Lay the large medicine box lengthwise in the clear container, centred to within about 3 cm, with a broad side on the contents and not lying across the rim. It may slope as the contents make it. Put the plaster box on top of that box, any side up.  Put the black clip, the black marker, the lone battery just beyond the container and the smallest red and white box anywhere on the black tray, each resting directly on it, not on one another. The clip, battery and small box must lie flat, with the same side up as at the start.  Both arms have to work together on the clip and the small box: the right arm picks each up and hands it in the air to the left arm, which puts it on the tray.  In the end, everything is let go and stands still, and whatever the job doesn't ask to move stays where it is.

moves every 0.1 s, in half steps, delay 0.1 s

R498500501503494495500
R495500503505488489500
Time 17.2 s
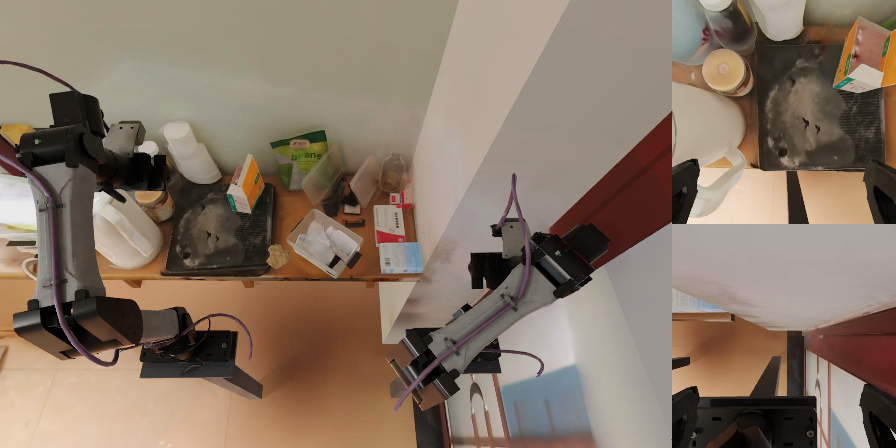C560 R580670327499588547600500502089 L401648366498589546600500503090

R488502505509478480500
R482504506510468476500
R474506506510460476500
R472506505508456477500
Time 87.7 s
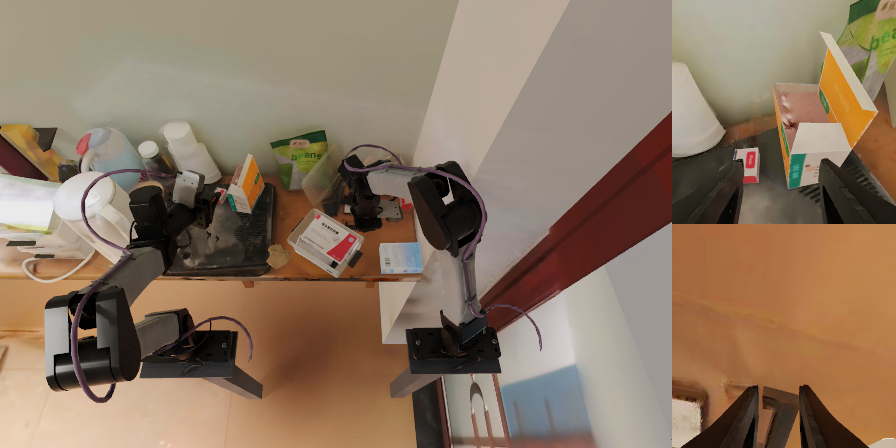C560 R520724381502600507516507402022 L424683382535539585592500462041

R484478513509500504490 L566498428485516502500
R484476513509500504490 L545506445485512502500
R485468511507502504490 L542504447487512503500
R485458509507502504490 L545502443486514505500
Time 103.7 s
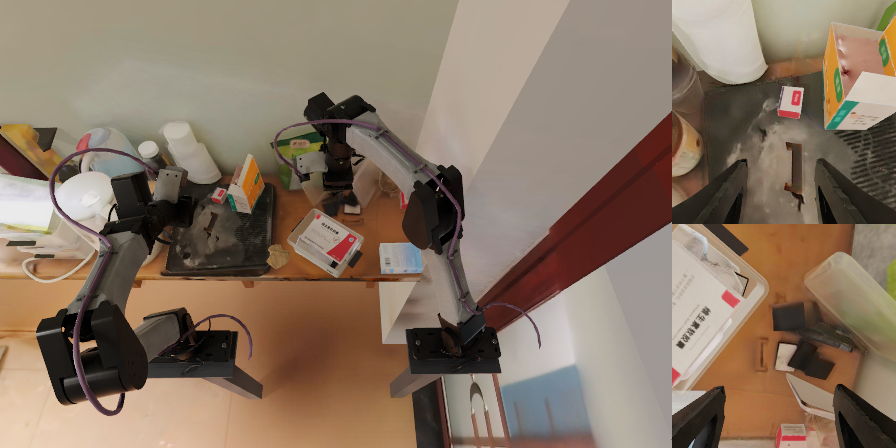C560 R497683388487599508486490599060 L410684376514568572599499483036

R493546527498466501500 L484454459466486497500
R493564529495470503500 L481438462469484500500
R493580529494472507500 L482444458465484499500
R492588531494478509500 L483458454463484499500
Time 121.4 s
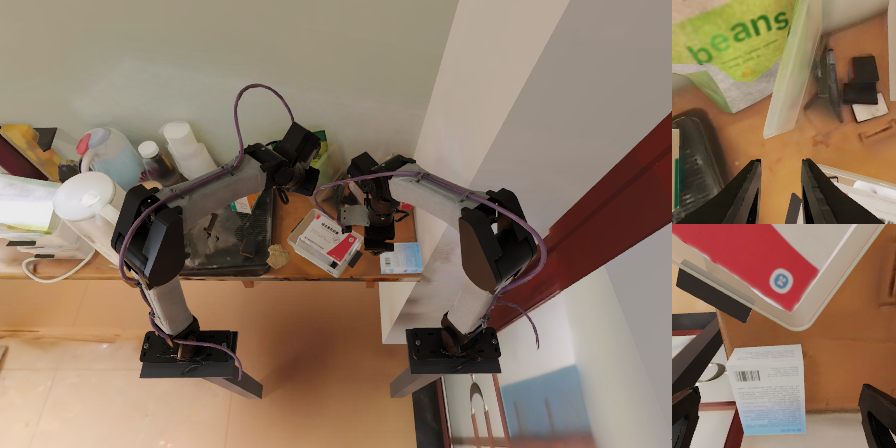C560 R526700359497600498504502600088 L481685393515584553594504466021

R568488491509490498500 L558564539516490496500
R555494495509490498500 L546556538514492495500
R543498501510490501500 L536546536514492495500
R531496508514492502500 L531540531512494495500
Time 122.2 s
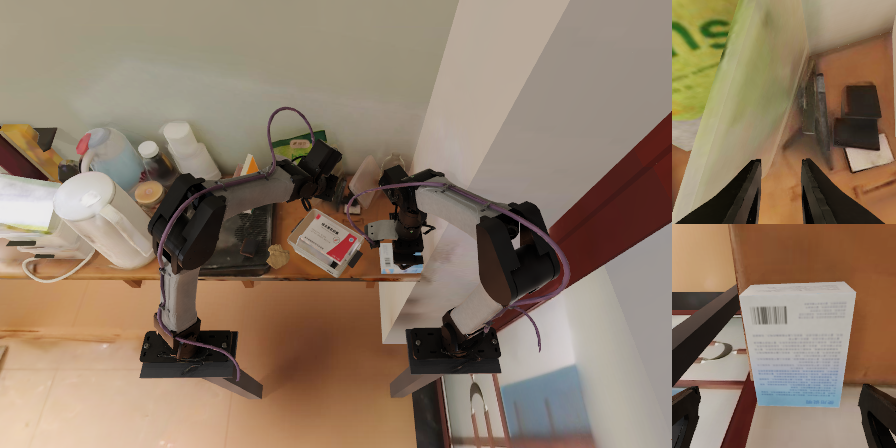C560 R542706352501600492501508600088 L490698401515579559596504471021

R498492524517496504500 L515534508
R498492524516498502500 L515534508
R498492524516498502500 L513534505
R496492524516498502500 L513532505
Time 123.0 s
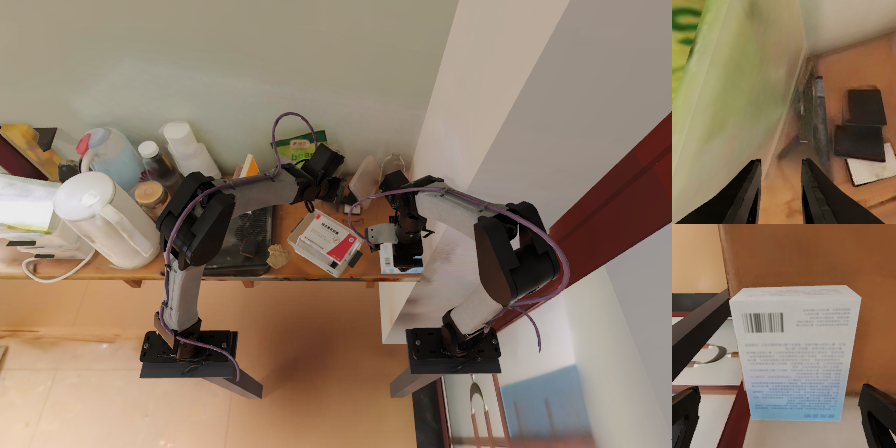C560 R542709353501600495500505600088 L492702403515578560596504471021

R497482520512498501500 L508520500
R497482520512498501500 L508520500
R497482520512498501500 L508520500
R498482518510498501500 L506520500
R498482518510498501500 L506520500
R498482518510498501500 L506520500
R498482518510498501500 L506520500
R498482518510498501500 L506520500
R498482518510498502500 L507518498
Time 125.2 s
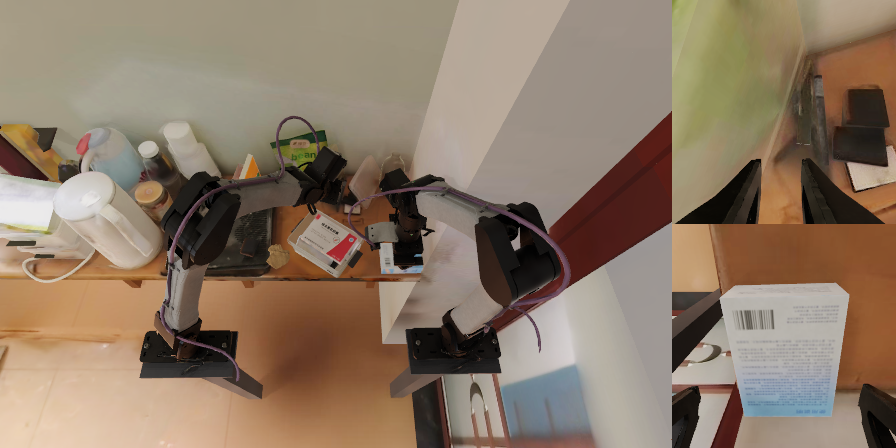C560 R542709354501600497499503600088 L493704403514578561596505472021

R496488509505500503500
R496488509505500503500
R496488509505500503500
R496488509505500503500
R496488509505500503500
R496490507
R497494505
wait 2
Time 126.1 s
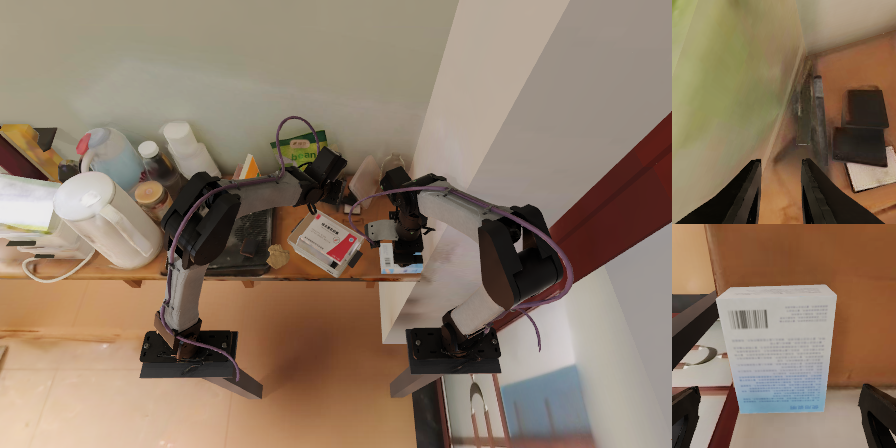C560 R542707355500600499499501600088 L493704403514578561596505472021

hold
L503514503499500498500
L506524508
L508530508499498496500
L508528508
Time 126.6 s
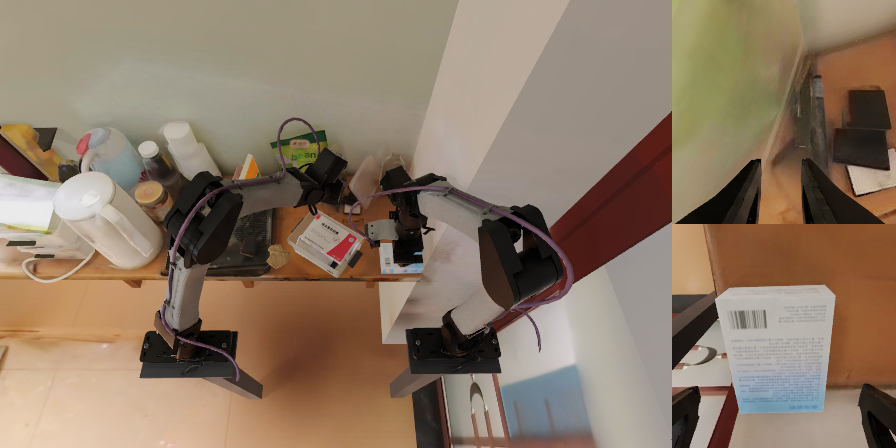C560 R542707355500600500499500600088 L493707403514578561596505472021

L510518511500498494500
L510512511500498492500
L508510508500498494500
L510508509500500494500
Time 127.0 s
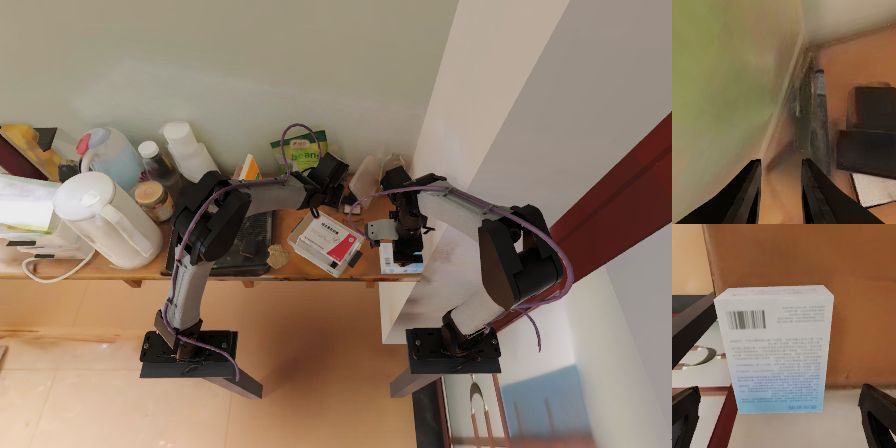C560 R541707355500600500499500600088 L494711404514578561596504473021

L510508509500500494500
L510506511502500492500
L510500509502500492500
L509496506501502494500
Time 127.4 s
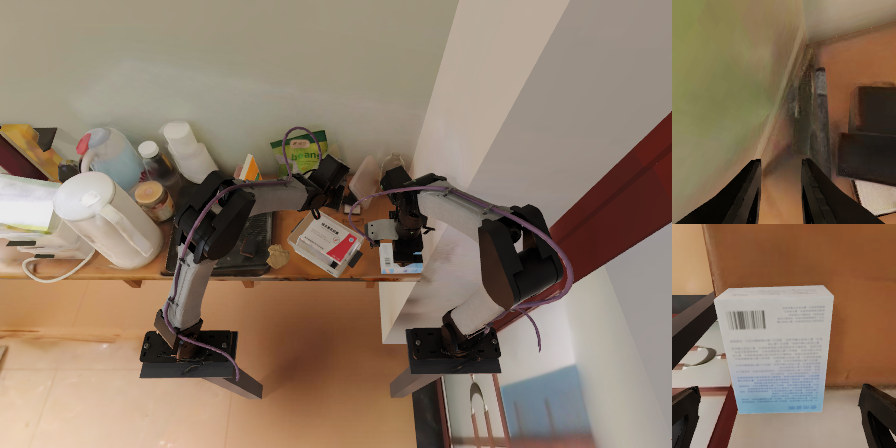C560 R541707355500600500499500600088 L495713405514578561597503474021

L505496503
L504498501
L504498501
hold
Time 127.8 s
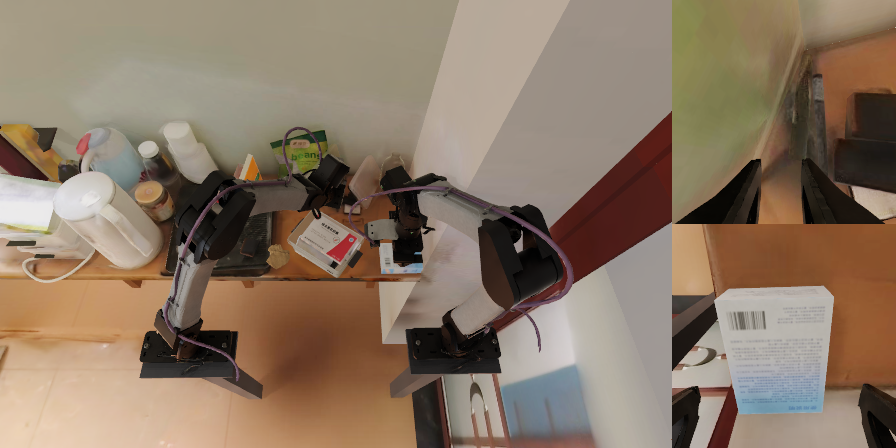C560 R541707355500600500499500600088 L495713405515577562597502474021

hold
hold
hold
hold
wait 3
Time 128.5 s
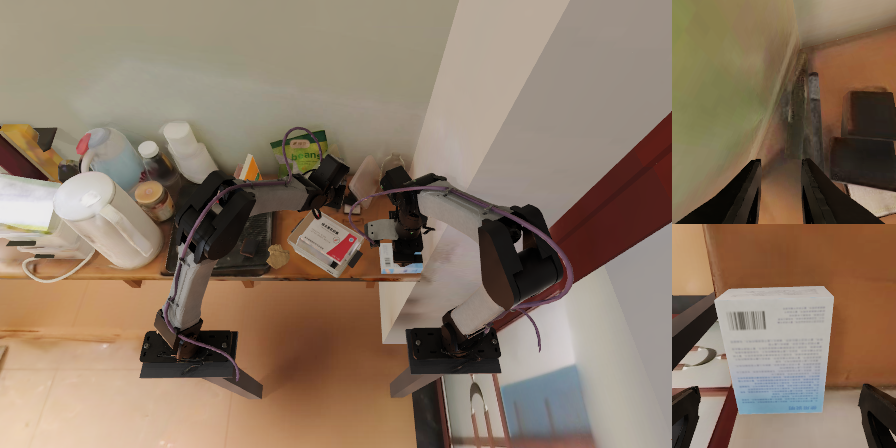C560 R541707355500600500499500600088 L496713405516578561596501473021

hold
hold
L503514505
L506528510
L506528510
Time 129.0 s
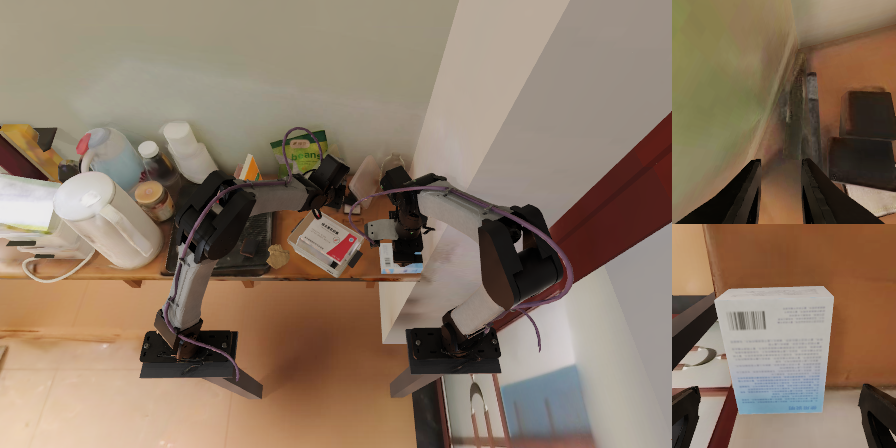C560 R541707355500600500499500600088 L496714405517578561596500473021

L508530510
L509522513
L511510515
L511510513
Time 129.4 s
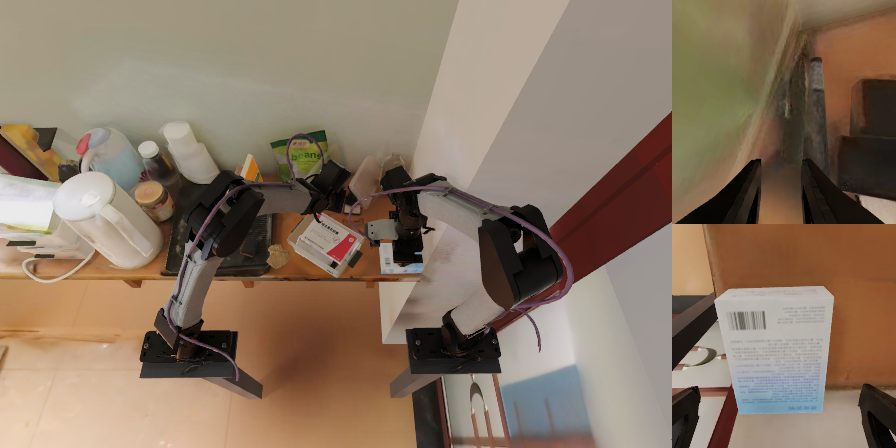C560 R541707355500600500499500600088 L497720405516579560596501473021

L509510513
L509508513
L510510511
L508512510
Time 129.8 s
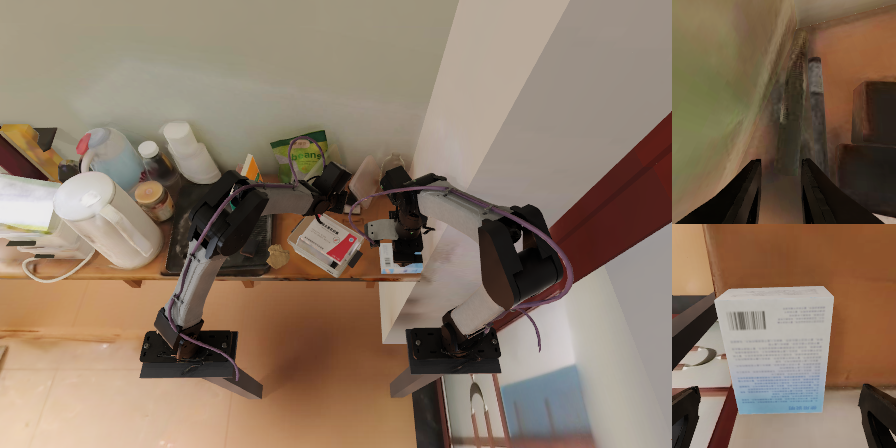C560 R541707355500600500499500600088 L497722406516578560596501473021

L506506508
L504504507
L503506505
L501506504
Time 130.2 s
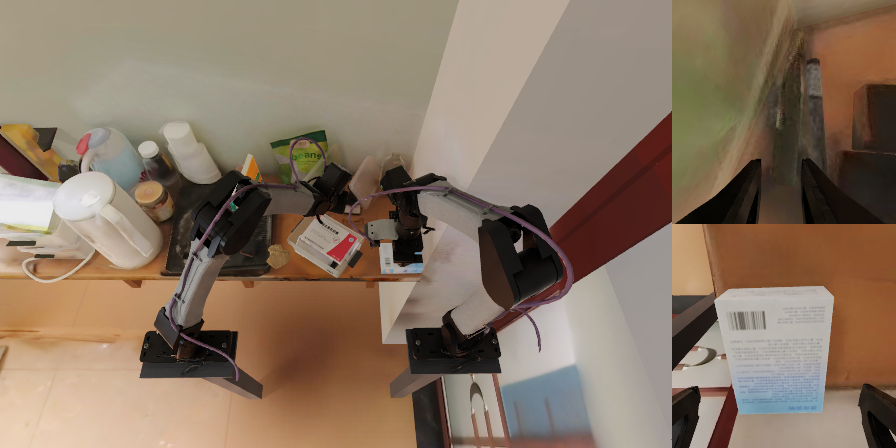C560 R541707355500600500499500600088 L498723407517578561596500473021

L501508502
L500508502
L500508500
L500508500
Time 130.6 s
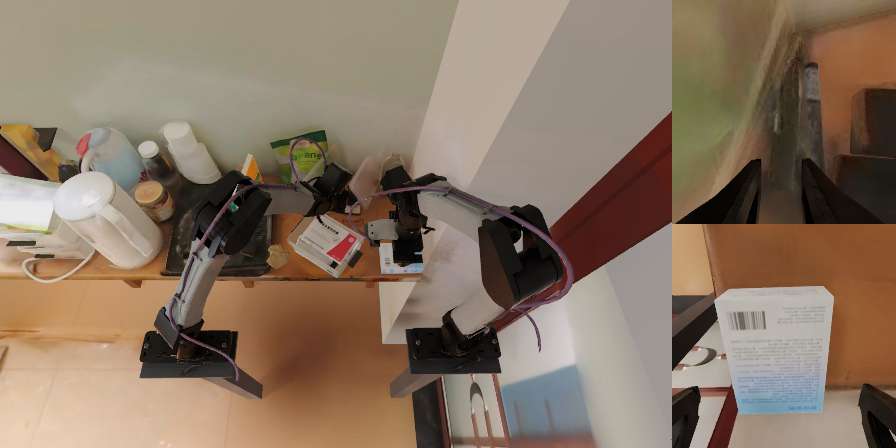C560 R541707355500600500499500600088 L499723408517577561596500473021

L498508500
L498508500
L498508500
L498508500
L498508500
L498508500
L498508500
L497508497
L497508497
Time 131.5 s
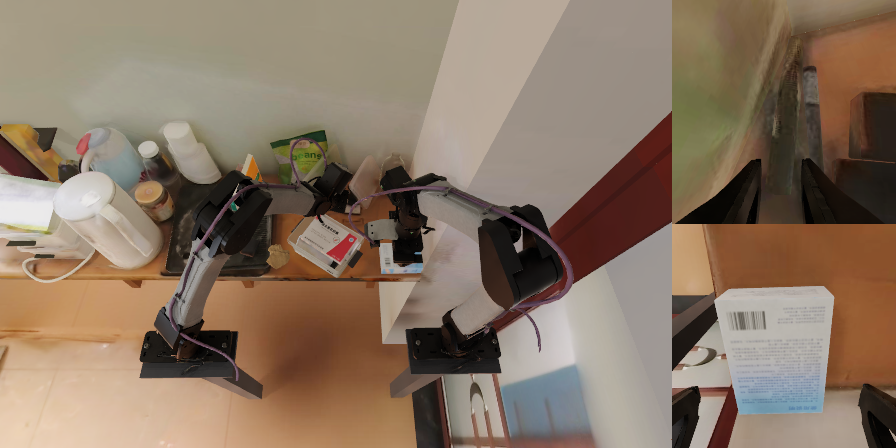C560 R541707355500600500499500600088 L499723408517577562596500473021

L497508497
L497508497
R502520499 L495508497498498501479
R503540497 L495510495496500501479
R505556495 L493510494495498503488
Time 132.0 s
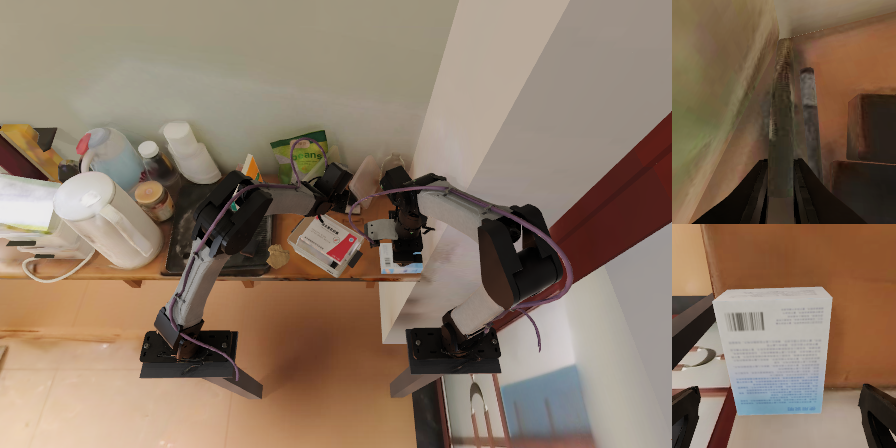C560 R541708356499600500499500600088 L499723408518577562596500473013

R507564489 L493510494495498503488
R505556495 L493510494495498503488
R502548499 L493510494
R502538499 L487496486495498503490
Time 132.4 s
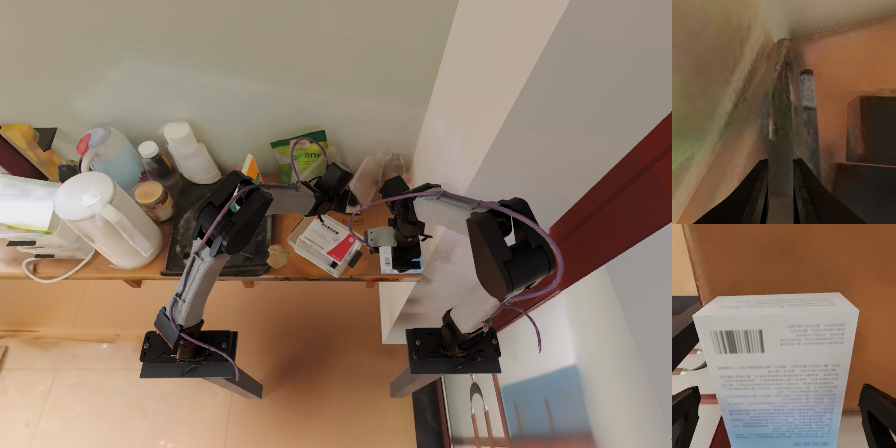C560 R542716355500600499500501600088 L499723409518577562596500473012

R503534497 L479480478495498505490
R503528495500496500493 L479474478495498505490
R504524493500496500493 L477468476495498505490
R504518491499498498495 L474442471495498503490
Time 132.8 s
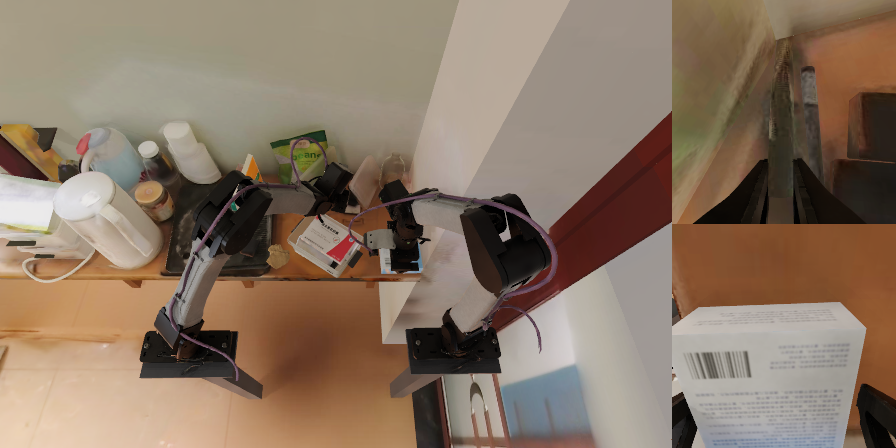C560 R542720356499600500500500600084 L499723408517577561596501473012

R505516489 L473414466
R505514489 L475398469
R505512489499498498460 L482378475503498495490
R505510489499498498460 L483374477505498495490
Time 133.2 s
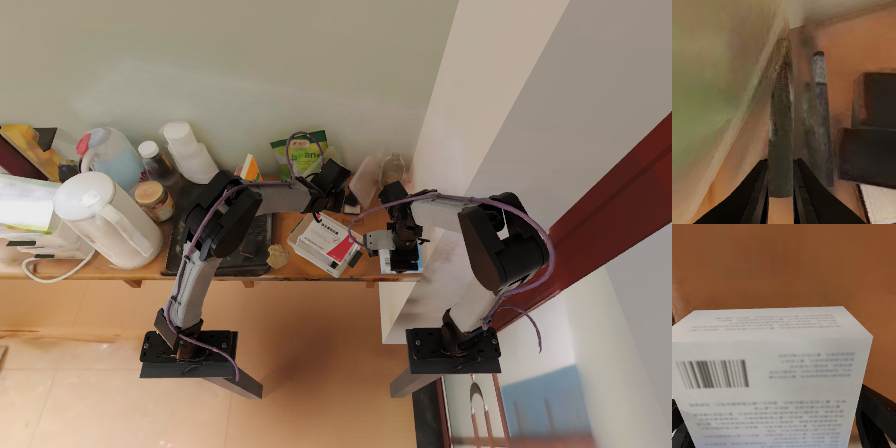C560 R542721356499600500499500600075 L495717404515580559596502473012

R507510489499498498460 L483398477
R507510489499498498460 L483410479
R505510489499498498460 L484414483503498497490
R500494494502500500490 L488428489503498495490
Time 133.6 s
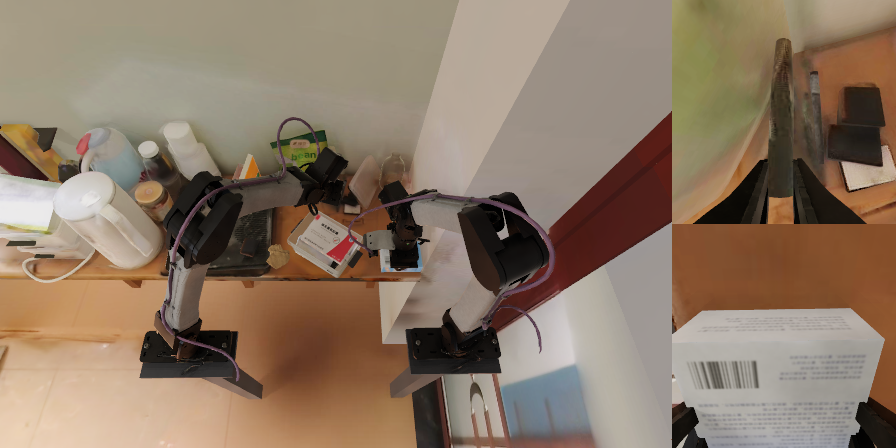C560 R542721356499600501499499600068 L493706402515580559596502473012

R494480499504500501490 L495432495506498493490
R492466498 L502440499508498492490
R492452498 L504444501508498492490
R491438496 L503444503508498492490
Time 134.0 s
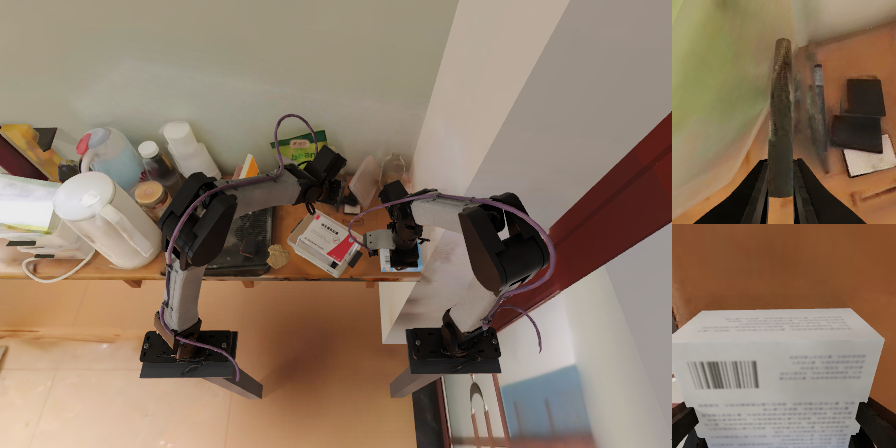C560 R541720356499600501499499600068 L492704400513581558596503473012

R490436489 L503444503508498492490
R492444483499500498490 L503444505508498492490
R497454481 L505444505509498490490
R499464481495502497490 L505444505511498490490
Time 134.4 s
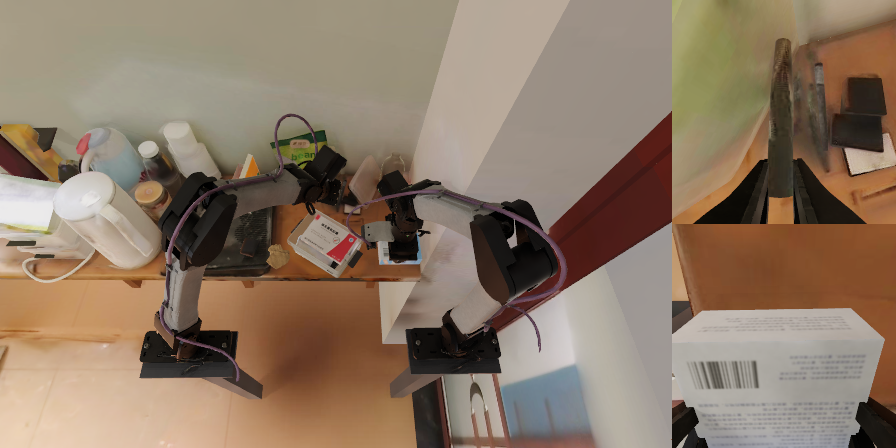C560 R539711357498600503498497600068 L492704400513581557596503473012

R502468482495502497490 L505444503511498490490
R500468485 L505444503511498490490
R499468487 L503444505509498490490
R497468487 L505444505509498490490
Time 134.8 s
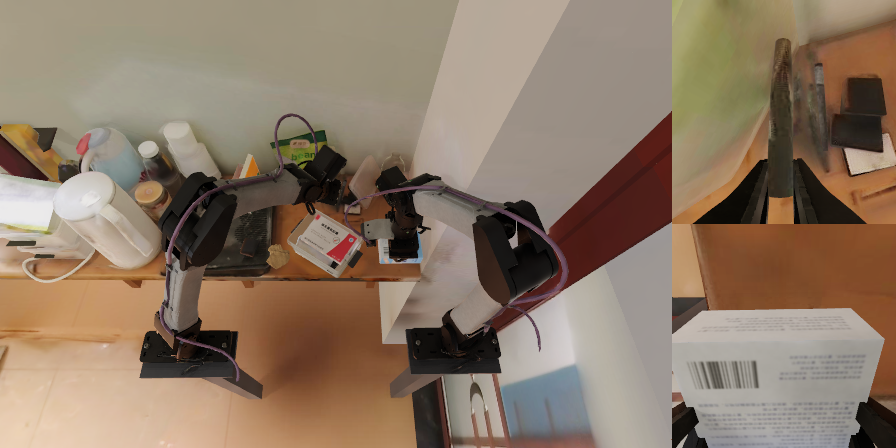C560 R539708357499600500499500600068 L492704400513581557596503473012

R497468487 L505444503511498490490
R497472489498500500490 L505444503511500490490
R499478489 L505444503511498490490
R498484491 L505444505510498492490
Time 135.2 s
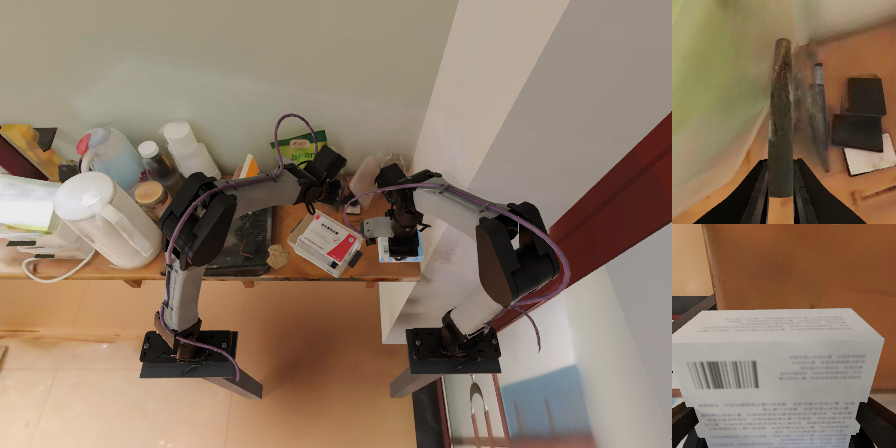C560 R539705356499600500499500600068 L492704400513581557596503473012

R499490489 L505444503511498490490
R499490489 L505444505511498490490
R498490491 L505444505511498490490
R498490491 L505444505511498490490
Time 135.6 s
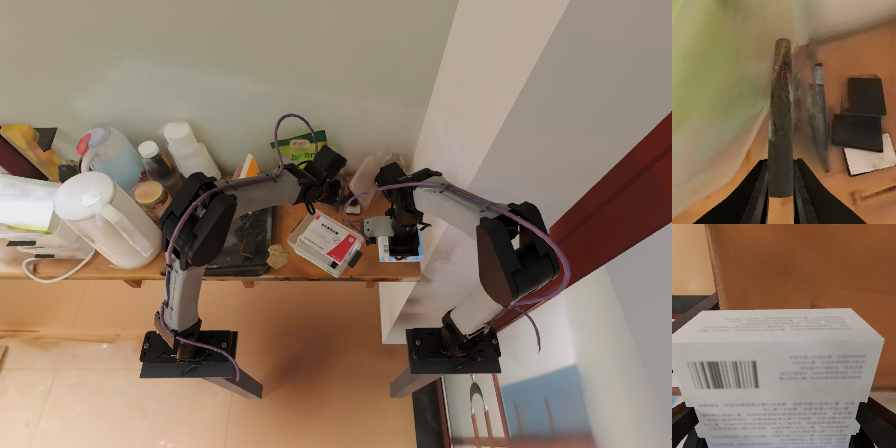C560 R539705356500600499499501600068 L492704400513581557596503473012

R498490491 L505444505511498490490
R498490493 L505444505510498492490
R498490493 L503450505508498492490
R498490493 L503464503506500493490
R498490493 L502478500
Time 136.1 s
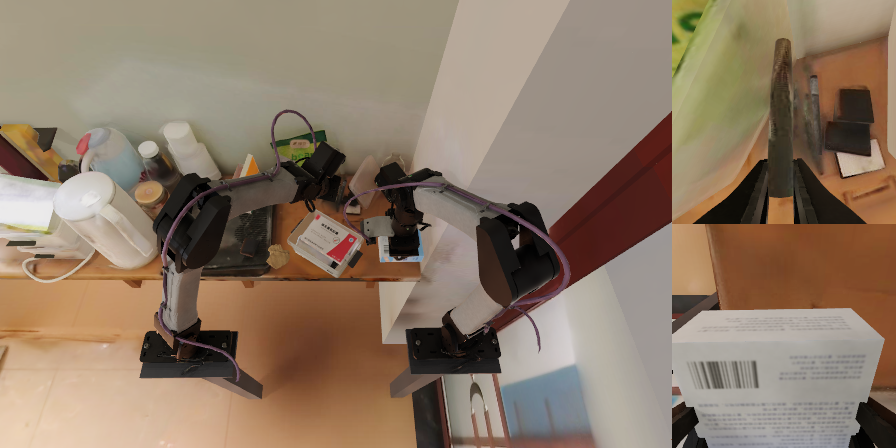C560 R539705356500600499499501600068 L492699401515579559597501474012

R498490493 L502484500
R498490493 L502484500
R497492495 L502484500
R499494498 L502486500
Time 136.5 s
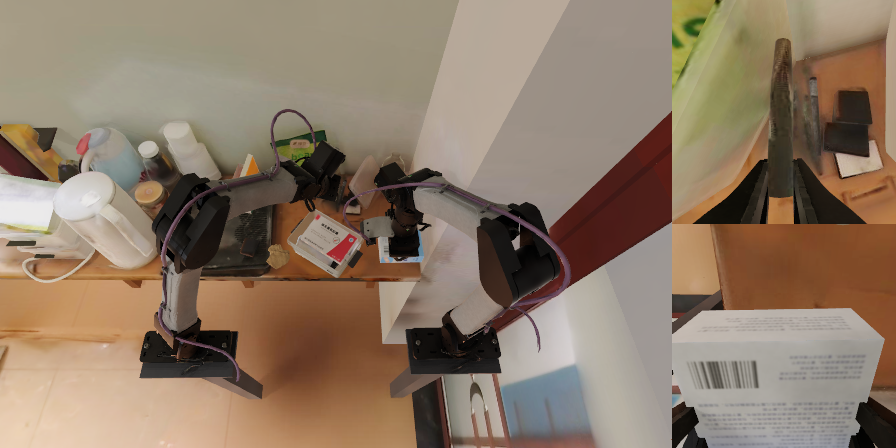C560 R539704355500600499498501600068 L492699401515579560597501474012

R498496500 L502484500
L502486500
L502486500
L502486500
L502488500
L502488500
L502488500
L502488500
L502488500
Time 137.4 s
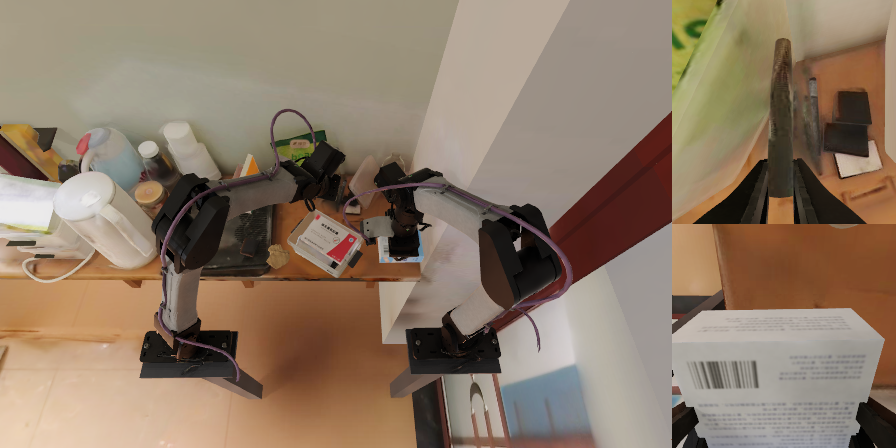C560 R539704355500600499499501600068 L492698401515579560597501474012

L502486500
L502488500
L500492500
hold
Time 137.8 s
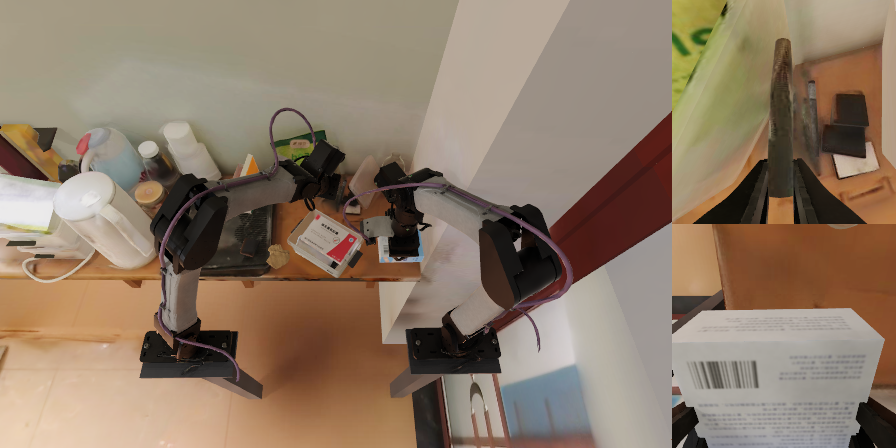C560 R539704355500600499499501600068 L492697401516578560597500474012

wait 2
R484488504502510499490 L494486492501508502490
R467476508503518497490 L486472484502516507490
R445464515505528495490 L470454474504524509490
R438464517504536493490 L457448464505530514490
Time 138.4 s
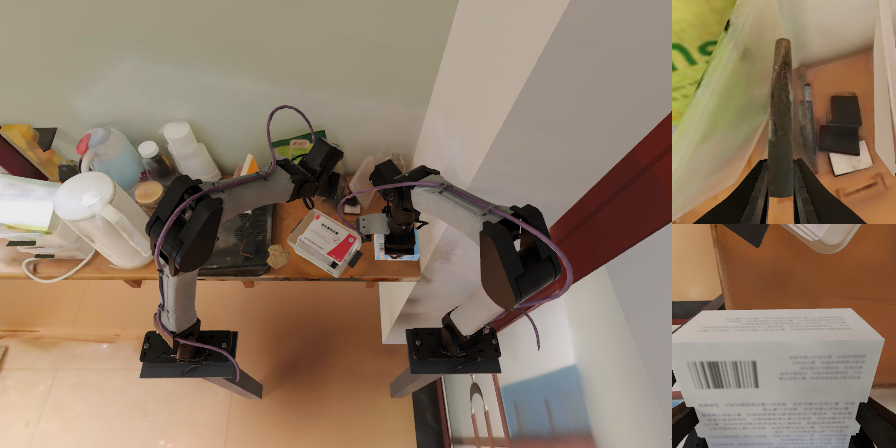C560 R534700356498600502502498600068 L492693400519577561595500470012

R451478512501538490490 L453460467502526515490
R452488511501540488490 L438470476497518514490
R450492512502542486490 L429482480493510513490
R436492517505542487490 L417488479489504512490
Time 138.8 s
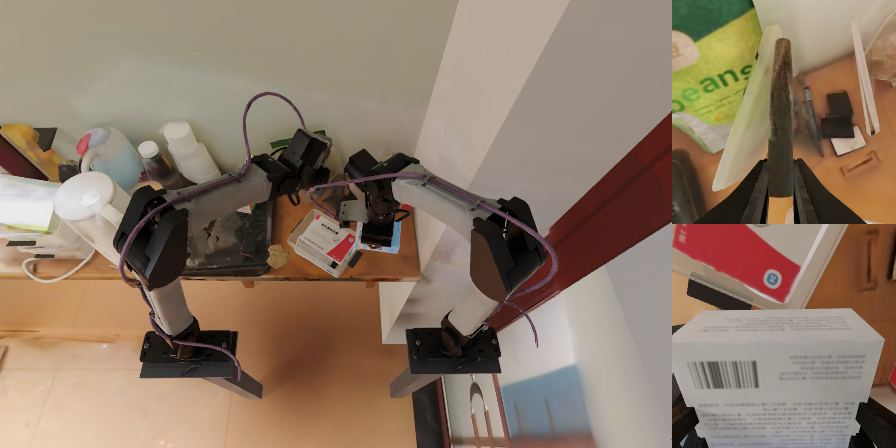C560 R522693359499600505517495599068 L486681396524574563592503461012

R459500514502532490490 L437500480489502510490
R461506515504534491490 L438500482486498507490
R459508516504536491490 L432502485483496502490
R438508524508540492490 L415500487479490501490
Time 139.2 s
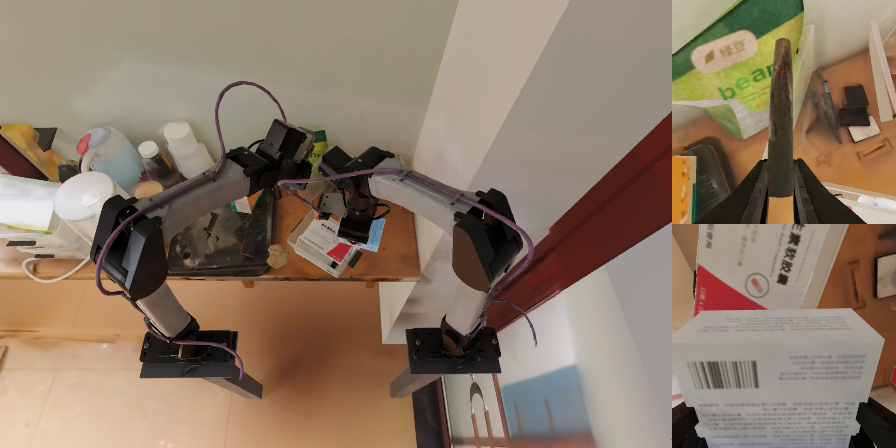C560 R512690360500600507531493595068 L476675395523575562592503462012

R454512517506530493490 L433502489485492502490
R463518515506530493490 L436502486486492498490
R469522517506530493490 L434504485484490496490
R455526522508532494490 L417500487483484494490
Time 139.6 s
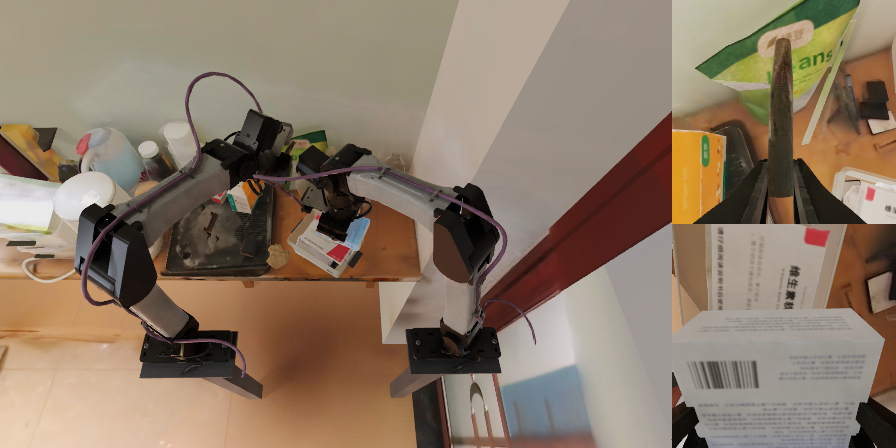C560 R502689362501600510544491590068 L465672395521578560595500468012

R467526516506524493490 L433506489486486497490
R478536513506520493490 L436512484489484495490
R488542514504518493490 L435518481489480493490
R485548517505518495490 L421520480490474489490
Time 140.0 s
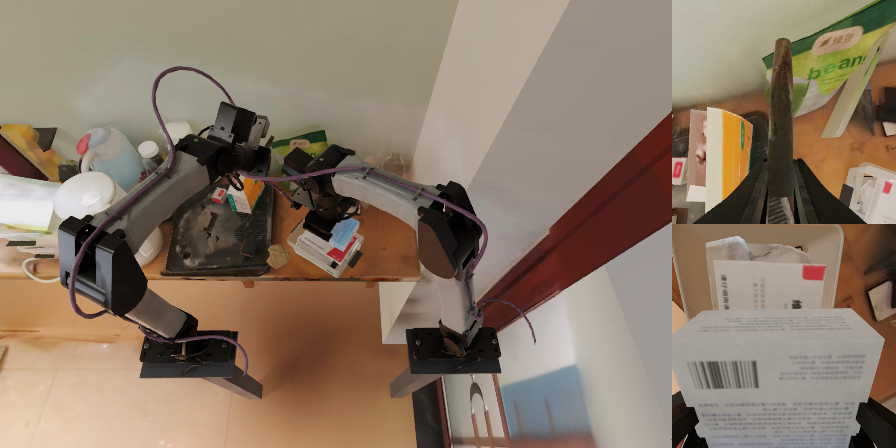C560 R496691362502599511553489584068 L454668394518578560597495477012

R485554517505512495490 L408522481494468490490
R489554518505508497490 L411528475494468490490
R496552517505504495490 L418532475496468493490
R503554513504504493490 L425540477497472495490
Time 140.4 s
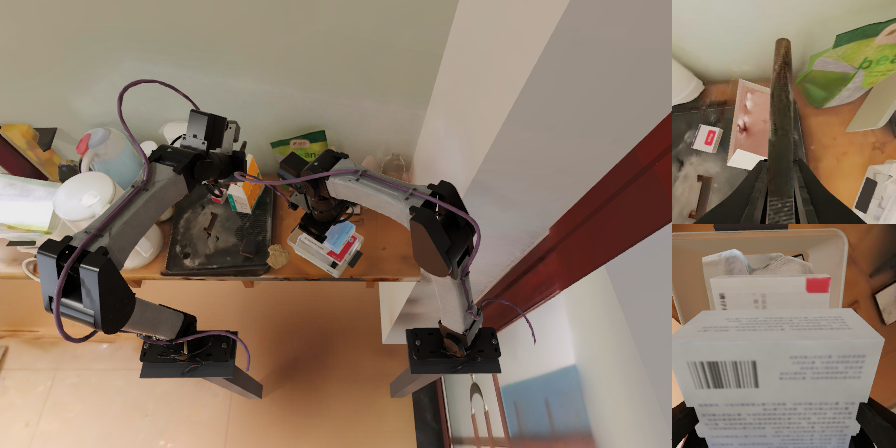C560 R494694363502599512557489581068 L439669390512578561599491493012

R505554512504502493490 L428548474499474498490
R505554512502502492490 L431554470498478500490
R503546511502502492490 L434558467498482501490
R503538511504500493490 L439558466501486504490
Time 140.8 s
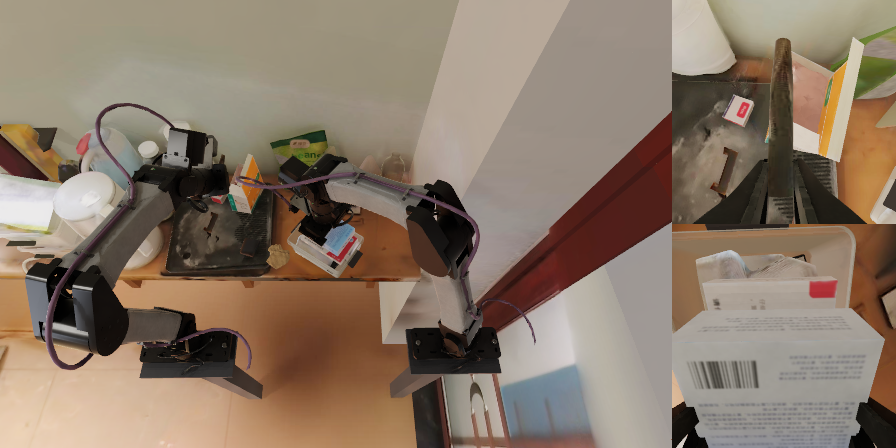C560 R494698363502599512558489581068 L428676384505579561599489506012

R506534510504500493490 L441562462500490506490
R506534510502500492516 L446564461502494509490
R508532508502500492516 L448562462502498509490
R506530508502500492514 L450564461504500509490
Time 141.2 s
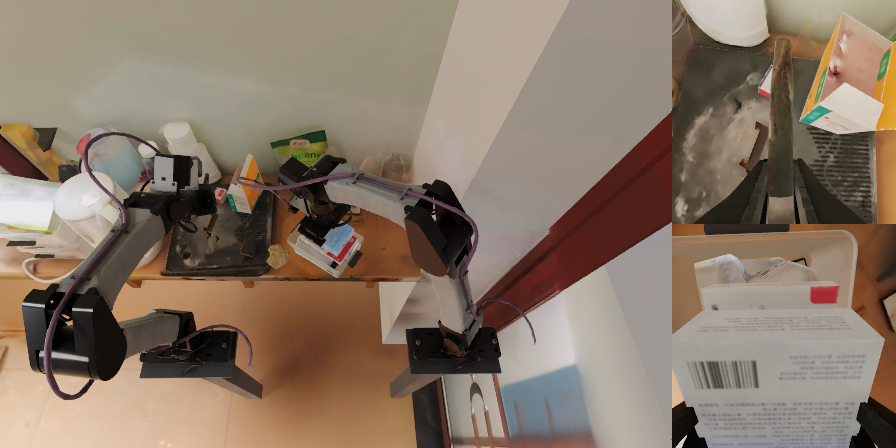C560 R494698363502599512558489581075 L418685376499580561599491513012

R506530508502500492500 L454564462503502511490
R508530508502500492500 L458566461503502511490
R506530508502500492500 L462568463503504511490
R508518508502500492500 L463572466502502509490
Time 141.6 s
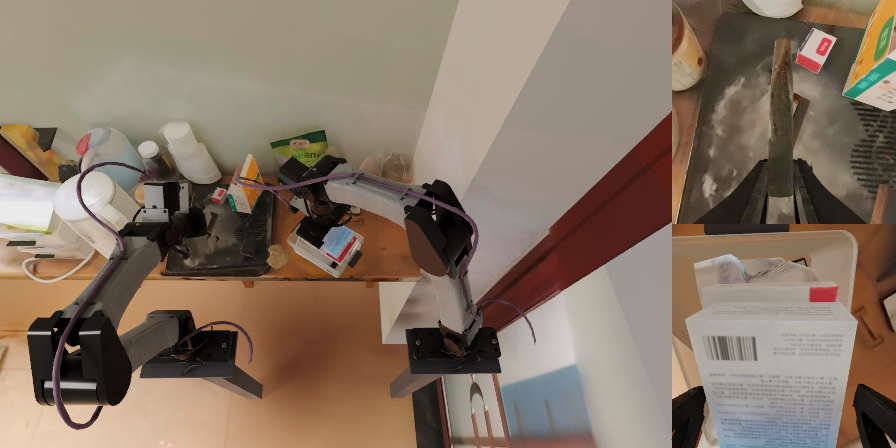C560 R494698364502599512558489581082 L410695368494579561599496516012

R508504508502500492500 L468576471502502509490
R508500508502500492500 L477562484502504507490
R506472510502500492500 L486554498505504505490
R506448508503500495500 L493544513505504503490
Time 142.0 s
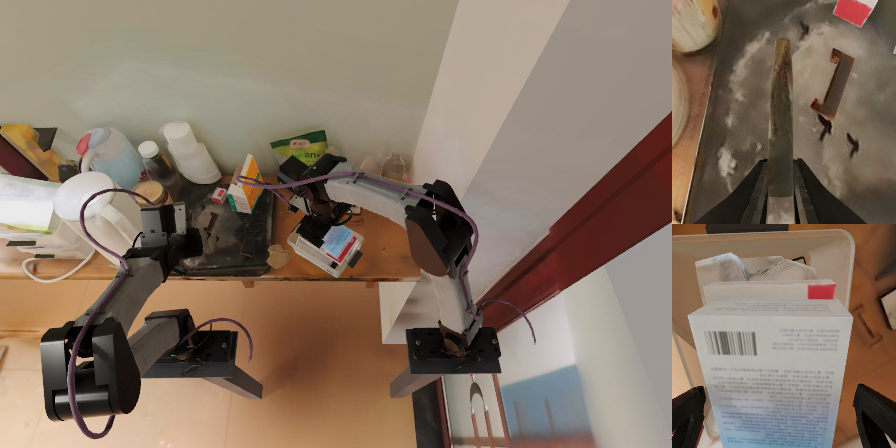C560 R494697363502599512558489581082 L405706361490579560598499517012

R509450506502500492500 L496538516503504503490
R512446501500500492500 L497536514
R517440498499500489500 L497532512
R515454500501500490500 L498528508
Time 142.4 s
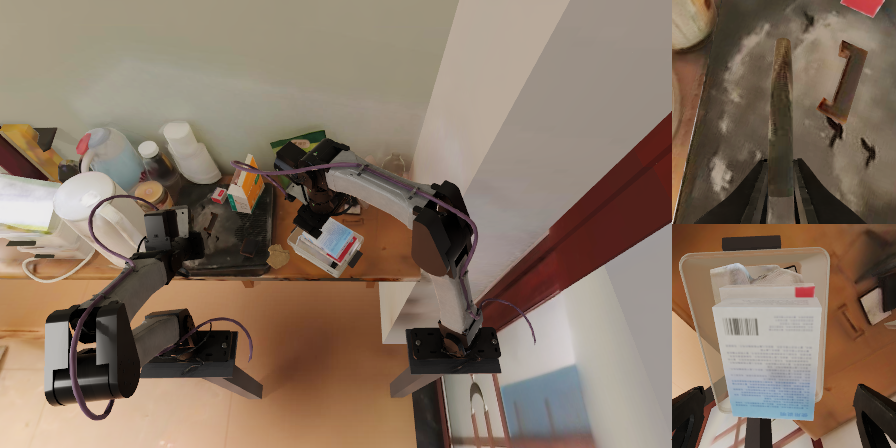C560 R493686364501599513558489580082 L405710363490578562599500516012

R515466498499500489500 L499530504
R517480496498500485500 L499528504
R515492500497502487500 L498526501
R509508504499502487500 L499522498
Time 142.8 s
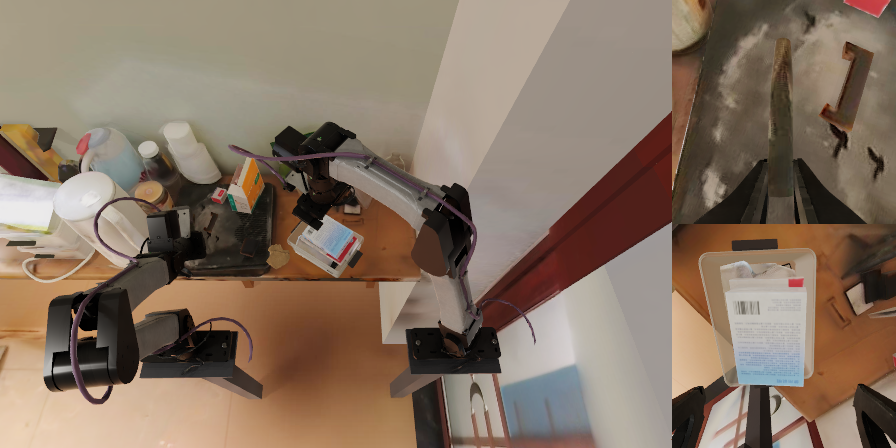C560 R493675364500599514558489580082 L405713364490577563599500516012

R509526504497502487500 L499518496498502500515
R506530508497500487500 L500518494498502500515
R504528509499500489500 L500520492496502499513
R501526511501500490500 L501520490
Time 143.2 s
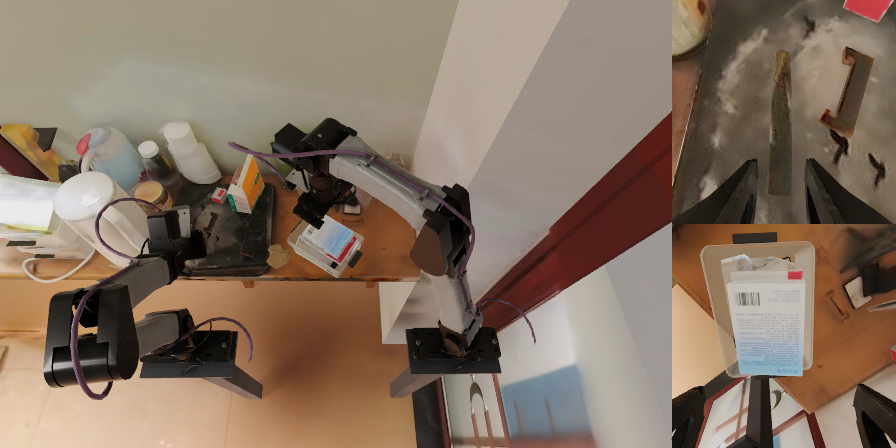C560 R494674363501599513558489580082 L405713365490576564599500516025

R501524513502500492500 L499520489494502500500
R501524513502500492500 L499520489494502500500
R501524513502500492500 L499508487494502500500
R501524513502500492500 L500498484494502500500
R501524513502500492500 L502470476494502500500
R501524513502500492500 L501450471492502500500
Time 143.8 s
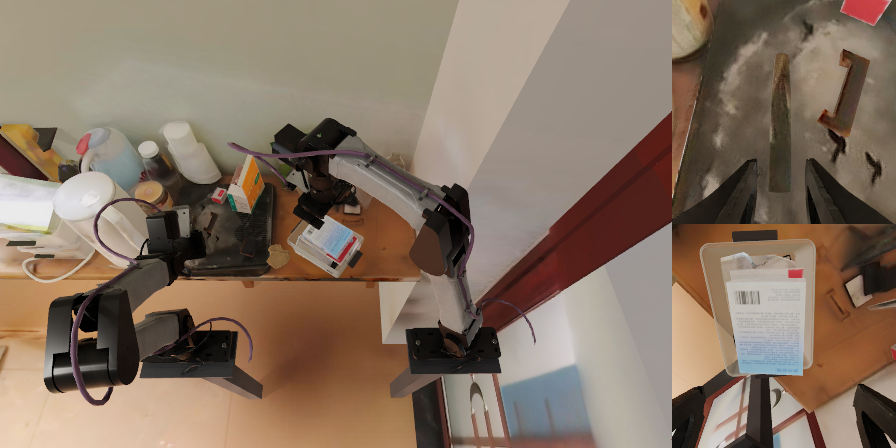C560 R494674363502599513558489580082 L405711365490575565599500516026

R499524512502500492500 L502460476490502499500
R499520510 L503470472486502498500
R499512506 L503490466480500497500
R499504504 L503488466480500497500
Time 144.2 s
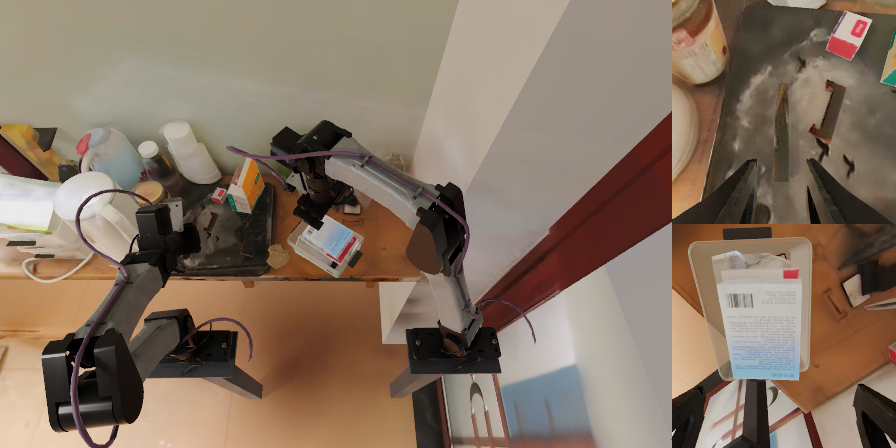C560 R494677364505599513558487580082 L405700364489573568599500516026

R500504502 L503482474486502498500
R500504502 L502490478486502498500
R500504502 L501496480488502499500
R500504502 L500498484488500499500
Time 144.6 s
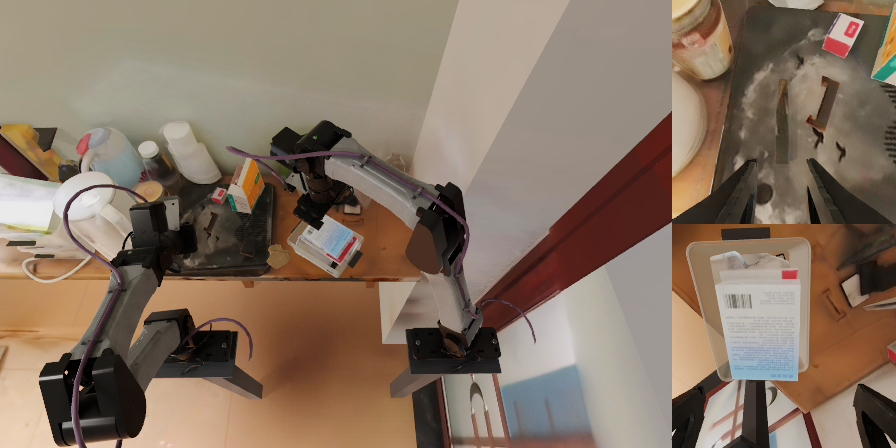C560 R494677364505599513558486580082 L405695361490575566599500516026

R500504502 L502496486490500499500
R500504502 L501492490492500500500
R500504500 L501492490492502500500
L501492490492502500500
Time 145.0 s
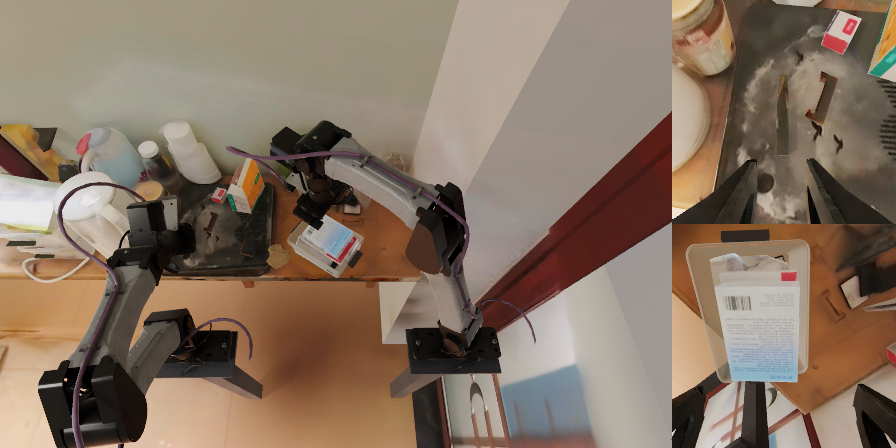C560 R494677364505599514558486580082 L405693360490576565599500516026

L500496492492502500500
L500502494492500500500
L499506496494500500500
L499508496494500500500
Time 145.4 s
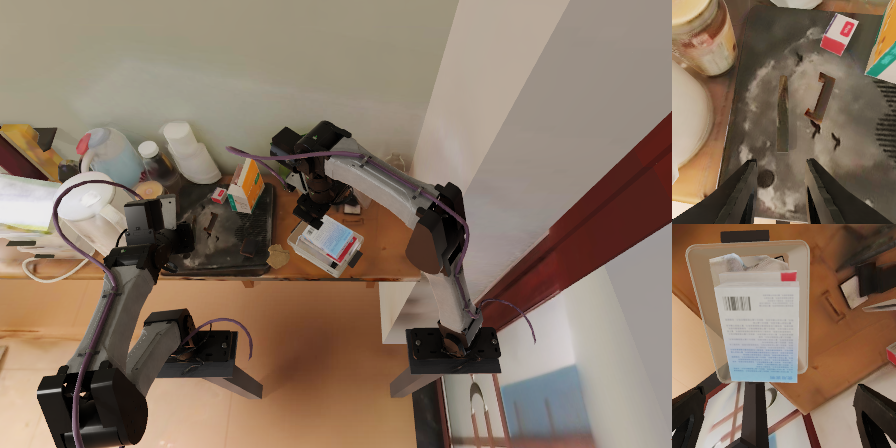C560 R494677364505599514558486580082 L406692359490576564599500516026

L500506498
L500508498494502499500
L500508498494502499500
L500508498
L499508498
L499508498
L499506498
L499508498
L499506498
L498506500
L500506500
L500506500
L500506500
L500506500
L500506500
L500504500
hold
